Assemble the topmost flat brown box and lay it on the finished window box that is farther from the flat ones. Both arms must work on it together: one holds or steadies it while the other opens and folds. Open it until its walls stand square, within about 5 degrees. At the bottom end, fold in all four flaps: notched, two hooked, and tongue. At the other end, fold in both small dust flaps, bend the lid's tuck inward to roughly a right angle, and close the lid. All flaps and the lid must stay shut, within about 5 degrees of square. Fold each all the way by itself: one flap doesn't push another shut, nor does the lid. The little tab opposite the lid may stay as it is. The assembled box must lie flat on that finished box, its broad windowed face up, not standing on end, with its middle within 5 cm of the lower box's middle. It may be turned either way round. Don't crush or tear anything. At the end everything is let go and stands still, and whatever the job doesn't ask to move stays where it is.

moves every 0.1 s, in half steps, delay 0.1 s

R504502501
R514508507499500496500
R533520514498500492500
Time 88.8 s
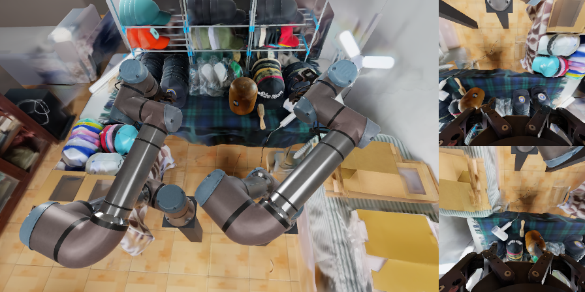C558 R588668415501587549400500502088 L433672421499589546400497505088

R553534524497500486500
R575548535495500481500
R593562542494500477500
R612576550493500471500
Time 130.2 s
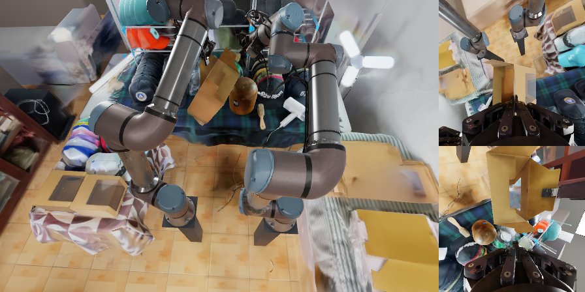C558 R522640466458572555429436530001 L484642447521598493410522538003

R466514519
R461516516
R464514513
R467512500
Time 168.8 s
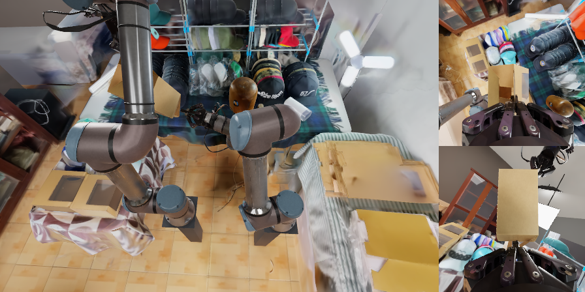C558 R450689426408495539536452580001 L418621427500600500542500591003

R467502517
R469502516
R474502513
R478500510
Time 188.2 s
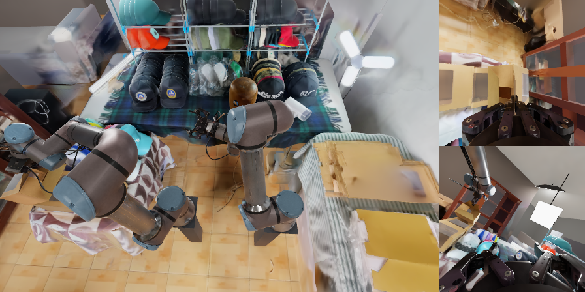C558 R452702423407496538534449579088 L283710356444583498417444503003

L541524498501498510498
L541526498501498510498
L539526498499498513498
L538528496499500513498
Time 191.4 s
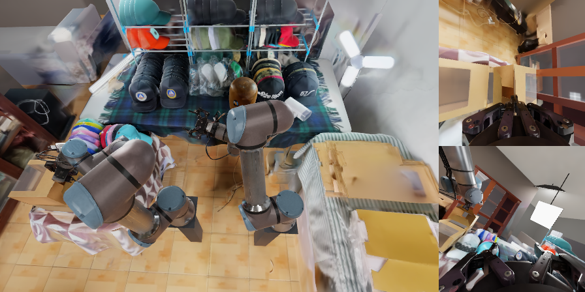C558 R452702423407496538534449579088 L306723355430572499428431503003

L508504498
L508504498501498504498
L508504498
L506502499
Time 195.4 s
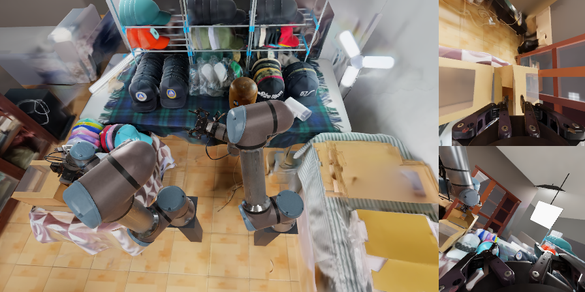C558 R452702423407496538534449579088 L310727355429571498429430503031

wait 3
L508510500
L518518499
L527524499
L527524499
L531526498
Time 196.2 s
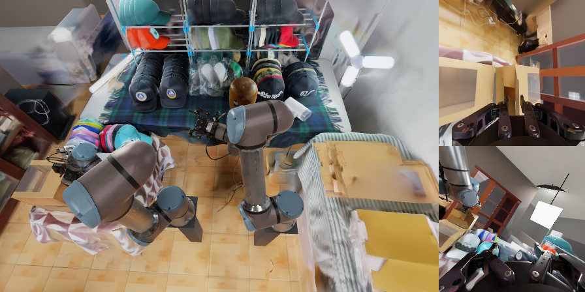C558 R452702423407496538534449579088 L312729355430571498429430504031

L531526498
L533528500
L529526499
L525530500
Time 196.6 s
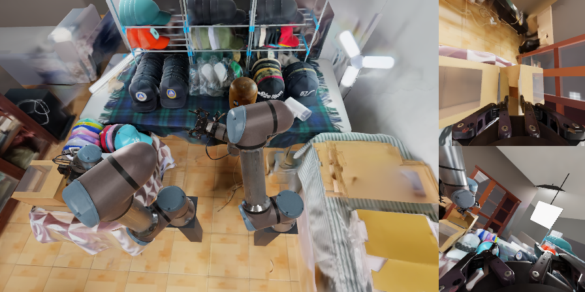C558 R452702423407496538534449579088 L316733355430571498429430504031

L518534499
L515540500
L512538499
L506540500
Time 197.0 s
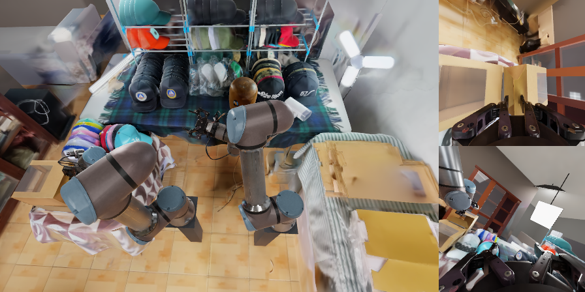C558 R452702423407496538534449579088 L318737355429571498429430503031

L502542500
L496544501
L496540499
L490540501
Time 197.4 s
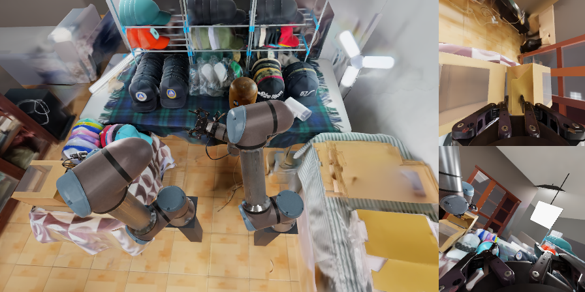C558 R452702423407496538534449579088 L318742355429571498429429503031

L487540499
L484540500
L484536500
L480532501
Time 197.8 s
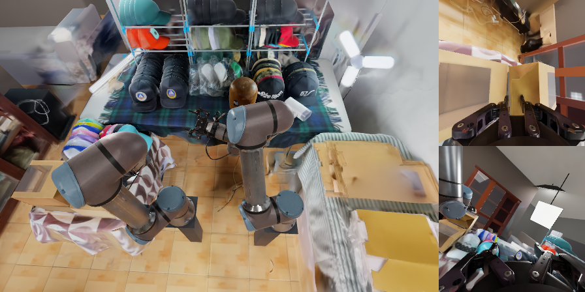C558 R452702423407496538534449579088 L317747355429571498429430503031

L478526502
L478522502
L478520502
L478516502
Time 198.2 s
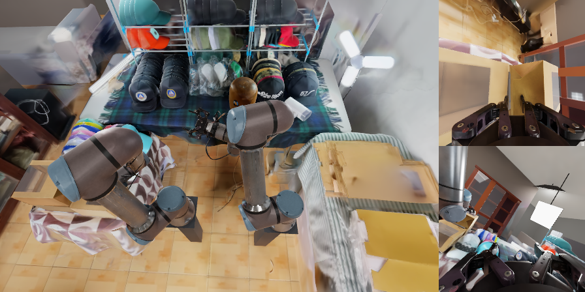C558 R452702423407496538534449579088 L315750355429571498429430503031

L480514501
L482512501
L484510500
L484508500
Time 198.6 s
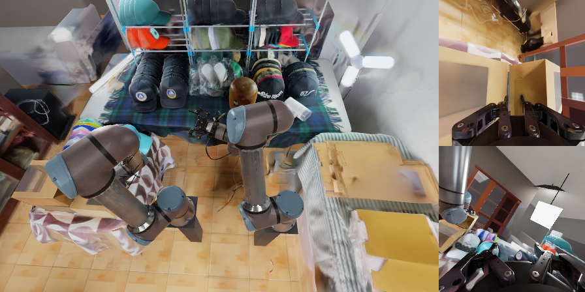C558 R452702423407496538534449579088 L312752355429571498429430503031

L484506502
L486504502
L486502502
L488502501
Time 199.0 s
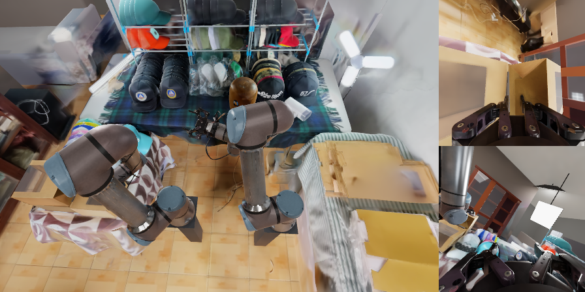C558 R452702423407496538534449579088 L311753355429571498429430503031

L488502501
L490502501
L490502501
L490502501
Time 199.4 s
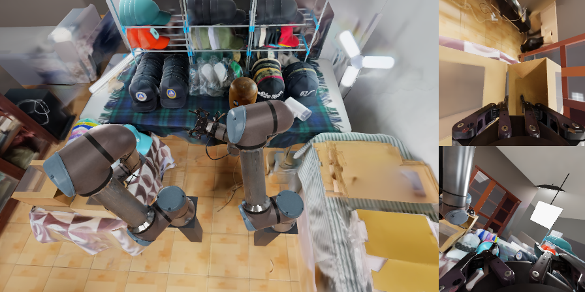C558 R452702423407496538534449579088 L309753355429571498429430503031

L490502501
L490502501
L490502502
L490502502
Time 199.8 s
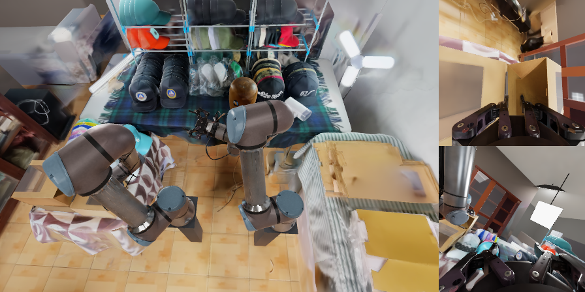C558 R452702423407496538534449579088 L308753355429571498429430503031

L490500502
L492500500
L492500500
L494500500
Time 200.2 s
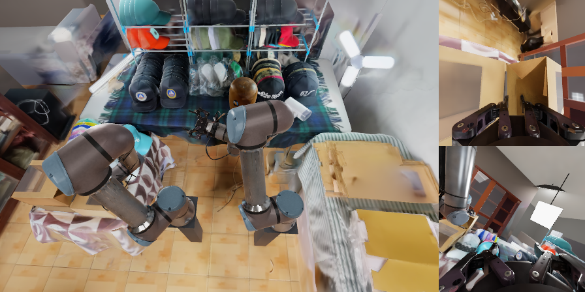C558 R452702423407496538534449579088 L307754355429571498429430503031

L494500501
L496500501
hold
hold
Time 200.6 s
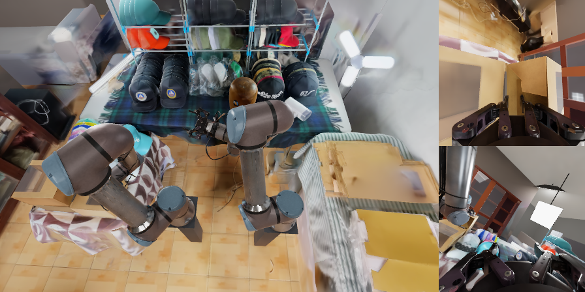C558 R452702423407496538534449579088 L307754355429571498429430503031

hold
L506500500
L515500500
L533472500
L549444500
L560418499500498500519
L564402498500500500519
L564394498500500500538
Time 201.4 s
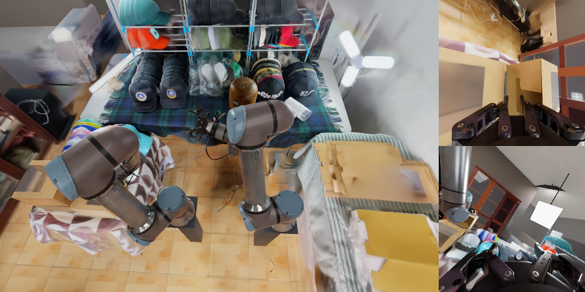C558 R452702423407496538534449579088 L313747355429571498429430503031

L563390496500500500538
L563388496500500500540
L563388496500500500538
L548416496500500500526
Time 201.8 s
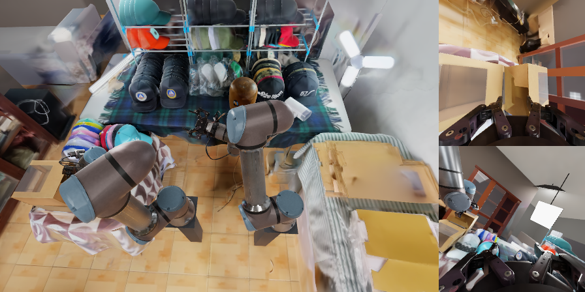C558 R452702423407496538534449579088 L320733355429571498429430503069

L534442495500500500519
L520468497500500500508
L510482499
L506492499
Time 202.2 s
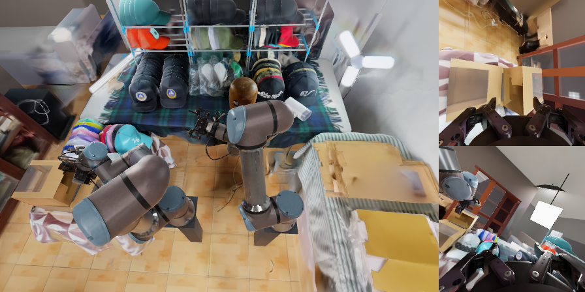C558 R452702423407496538534449579088 L324727355430571498429430503088

L502496500
hold
hold
hold
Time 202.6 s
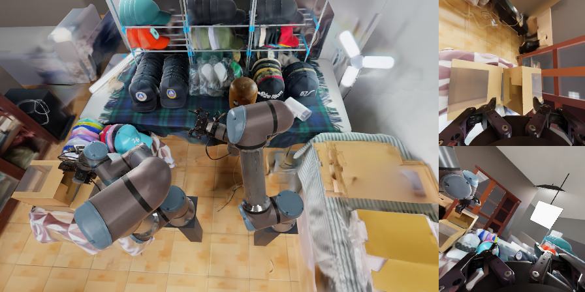C558 R452702423407496538534449579088 L324726355430571498429430503088

hold
hold
hold
hold
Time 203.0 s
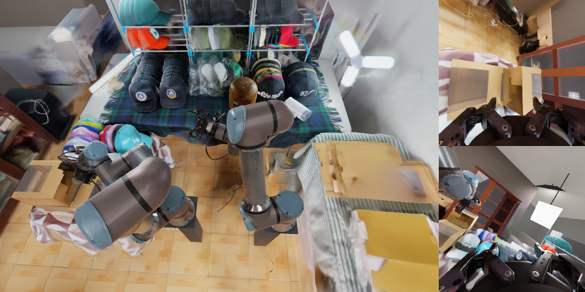C558 R452702423407496538534449579088 L324726355429571498429430503088

hold
hold
hold
hold
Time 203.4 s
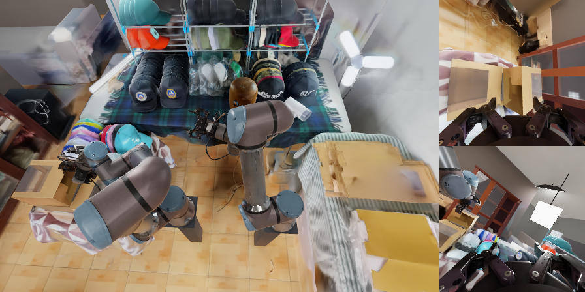C558 R452702423407496538534449579088 L324726355429571498429430503088

hold
hold
hold
hold
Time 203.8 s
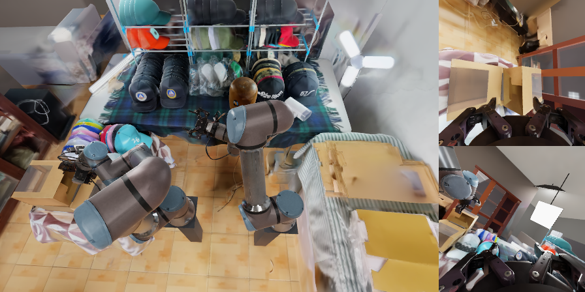C558 R452702423407496538534449579088 L324726355429571498429430503088

done
